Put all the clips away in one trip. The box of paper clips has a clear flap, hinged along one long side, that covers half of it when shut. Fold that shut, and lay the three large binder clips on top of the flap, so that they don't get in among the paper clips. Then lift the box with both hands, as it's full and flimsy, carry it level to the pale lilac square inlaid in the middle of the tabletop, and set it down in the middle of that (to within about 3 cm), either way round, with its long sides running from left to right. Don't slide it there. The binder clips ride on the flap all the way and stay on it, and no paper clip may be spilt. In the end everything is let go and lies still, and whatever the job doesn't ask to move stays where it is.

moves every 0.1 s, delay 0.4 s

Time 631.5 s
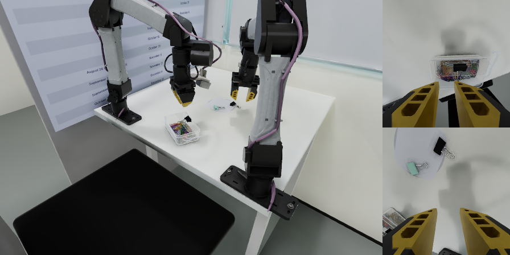C535 R549594441495599512599506488038 L494592420504600498543496410024

R495509521494468497500 L475502530495505500500
R495510521493468497500 L473502530494506500500
R495510520493468498500 L473502529494506500500
R495511519492468498500 L473501528494507500500
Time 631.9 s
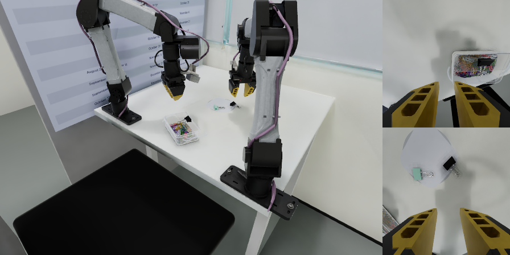C535 R549595450497599511599502515038 L485592432506600495544492411024

R495512516492469498500 L475501525494507500500
R495512507492476499500 L481501516495508501500
R494514503492478499500 L483501512495508500500
R494514502492480499500 L485501510495508500500
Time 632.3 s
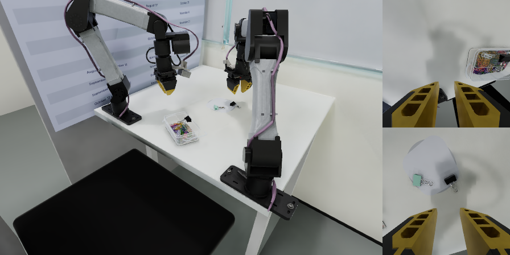C535 R548596459497600509591499542038 L477592443508599491545488412024

R493514505493481500500 L485501512495505500500
R493515503493483500500 L487500510495505500500
R493514498493487500500 L491500504496506500500
R493514494493491501500 L493500502496505500500
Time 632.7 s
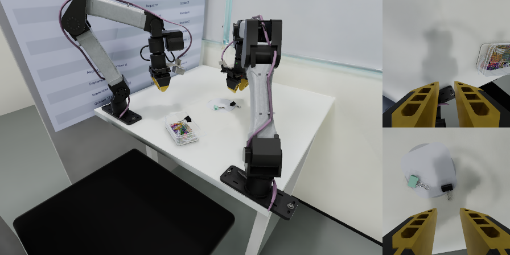C535 R549597465498600506580498560038 L472592451509599488544485411024

R493515494494494501500 L493500501496505500500
R493516495495495501500 L493500503496503500500
R493519495495496501500 L492500503496503500500
R493521495495497501500 L493500502496503500500
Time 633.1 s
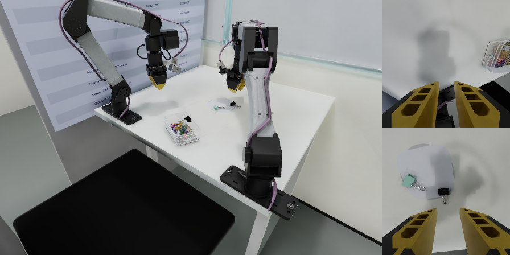C535 R549599467499600505572497569038 L468592455509599486542484411024

R493518496496497501500 L493500502496503500500
R493514498497497501500 L495500499496503500500
R493510498497497501500 L497500497496503500500
R493509498497497501500 L498500496496502500500
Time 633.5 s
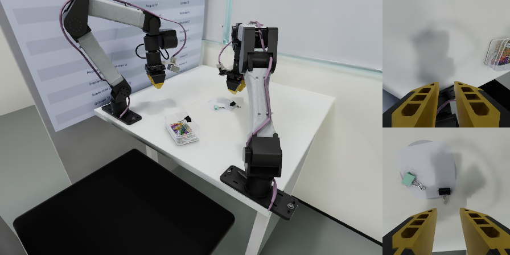C535 R549600467499600503571499571038 L466592457509599485542483411024

R493509497497497501500 L499500496496502500500
R493509497497497501500 L499500496496501500500
R493508497497497501500 L499500496496501500500
R495508497497498501500 L499500496497501500500
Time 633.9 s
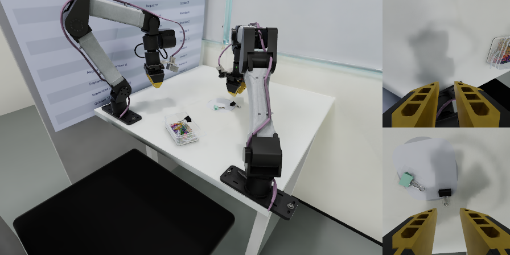C535 R549602466499600502571499571038 L465592458509598485540482410024

R497508497497499501500 L499500497
R499505497
R500501498
R500499498
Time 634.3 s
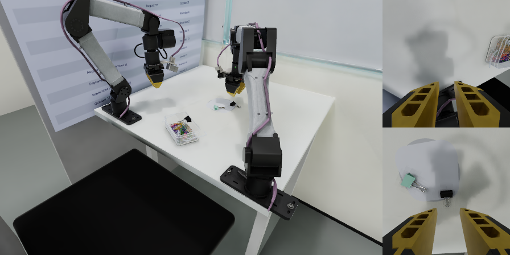C535 R547603466499600502569499572038 L465592458509598483540481410024

R500498499
hold
hold
hold
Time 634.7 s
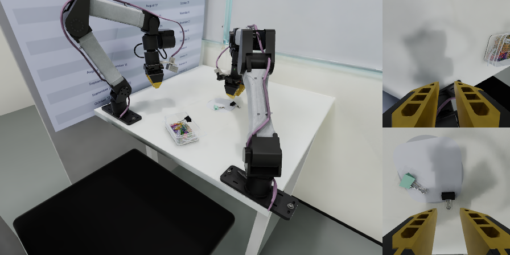C535 R547605466499600500568501573038 L465592457509598481539479410024

R500498502
R500498502
R500499502
hold
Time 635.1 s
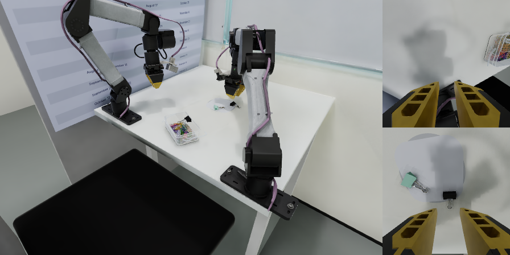C535 R547605465499600499568502573038 L465592457509598481539479410024

hold
hold
R500513502
R500525504500499500500
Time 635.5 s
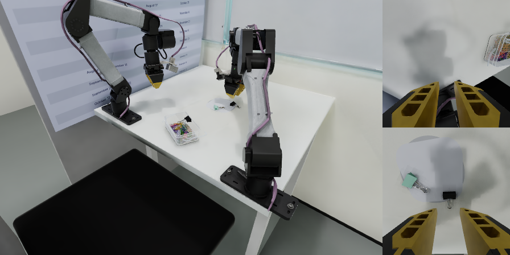C535 R547604466498600499568502573038 L465592457509598481539479410024

R500533504
R500534503
R500529504
R500523504
R500514505503499500484
R500508503502499500484
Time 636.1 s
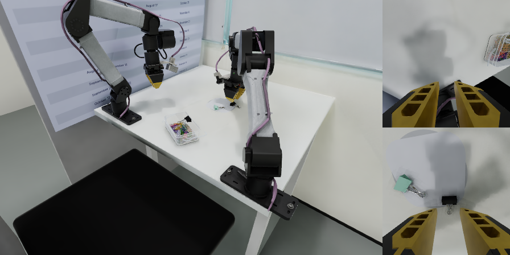C535 R547610466498600498568503573038 L465592457509598481539479410024

R498495501501499500491
R497483499500499501495
R491475492500501501495
R486468485500502500495
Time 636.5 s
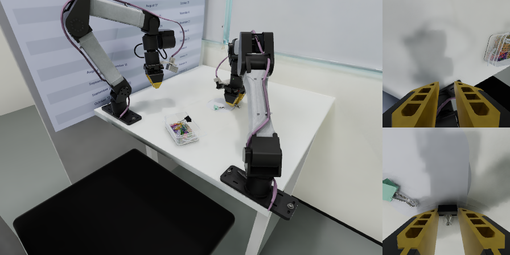C535 R547615467499600499568501573029 L465592457509598481539479410024

R479470473499505500505
R474463469501508500500
R472461469504510500500
R473463472506511500500
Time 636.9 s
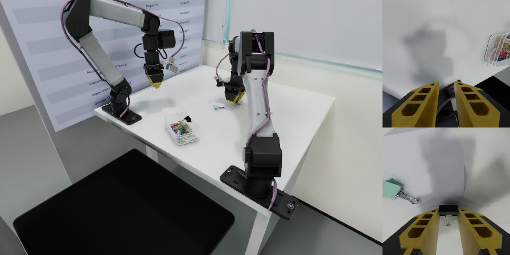C535 R547613466498600499569502573028 L465592457509598481539479410024

R474470472506512500500
R474476473505513500500
R474479472505513500500
R473479472505514500500
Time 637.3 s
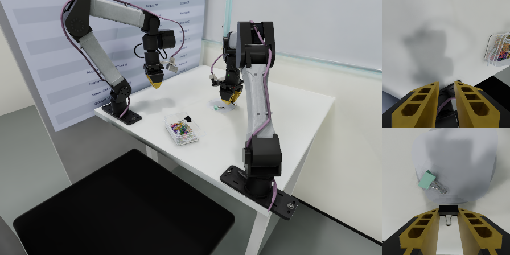C535 R539607456498600495572505569028 L465592457509598481539479410024

R473479471505514500500
R473479472506514500500
R474481471506514500500
R474483470505514500500
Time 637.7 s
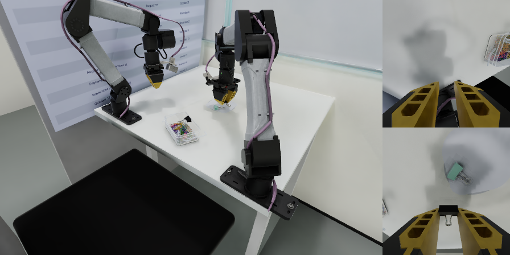C535 R531603445499600495578504562028 L465592457509598481539479410024

R474484470505514500500 L510502500501501500526
R474485470505514500500 L520503500502503501526
R474486469505514500500 L532503500503504500514
R475487468505514501500 L543500501505505498500
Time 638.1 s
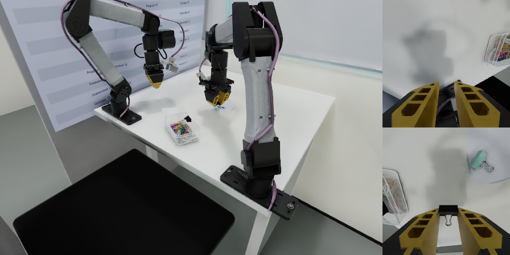C535 R523599435500600496584503554028 L465592457509598481539479410024

R475488468505515501500 L549497503507505496500
R476489468505515501500 L551497503507504496500
R475491469505515501500 L550498503507504496500
R475492468504515501500 L550499503506504496500
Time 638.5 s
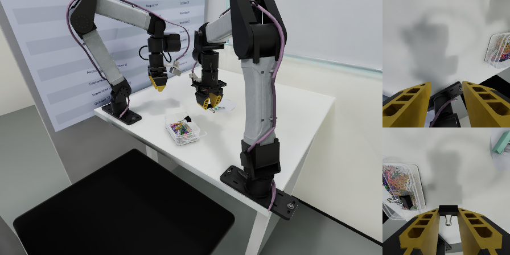C535 R514597425500600496589501546028 L469594456504598480536480409049

R476495470504515501500 L549498502506504497500
R478498471504515501500 L549498501506505497500
R487504481504512501500 L549498500506505497500
R494509492504509501500 L548498500506506497500
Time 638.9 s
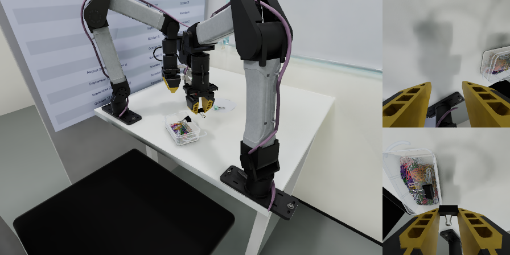C535 R506595414501600497593500537028 L482596456503599485529485405049

R499506500505507501500 L547499500506506498500
R500502503505505502500 L547499500506506498500
R501498504505503501500 L546500499505506499500
R502497503505502501500 L545501498505506499500
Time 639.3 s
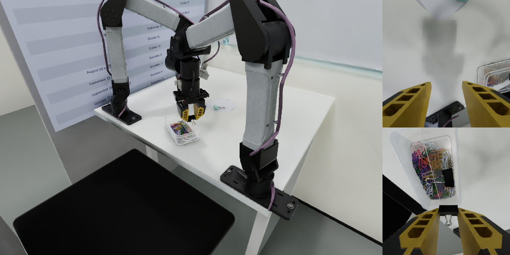C535 R499597405501600497596500529028 L496597456502599489522489403049

R502497502504502501500 L542502498505507500500
R502497502504502501500 L536502497505507501500
R502496502503501501500 L526501497504506502500
R501496502503500501500 L520502498503505502500
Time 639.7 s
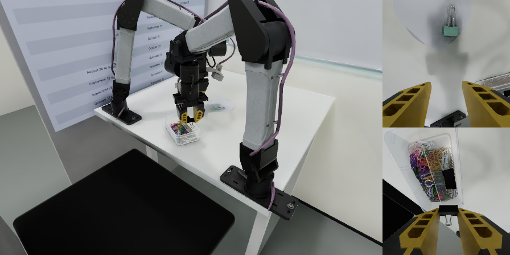C535 R499599405501600498597500525028 L511598456502600493516493402049

R501497501 L516503498503505502500
L515504498503505502500
L514505497503505501500
L511503497502504501500
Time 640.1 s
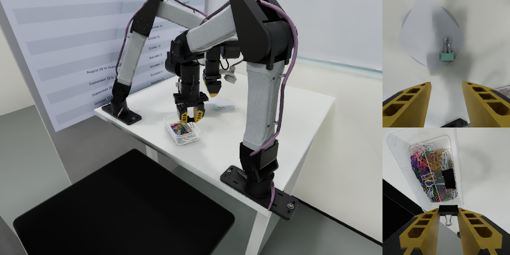C535 R499598405499600499597501524028 L522600455502600497511497401049

L507504497502503501500
L505505498501503500500
L503507498
L503509497
